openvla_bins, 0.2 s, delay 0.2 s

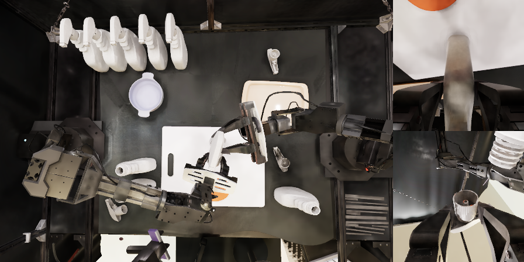R 50 28 562, -95 26 -16, 24 96 13, 30. L 58 84 753, 20 -46 87, -96 -26 9, 38. Camera 856, -7 -7 -100

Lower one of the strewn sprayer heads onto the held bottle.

129 131 132 121 132 128 0 128 128 128 128 128 128 0
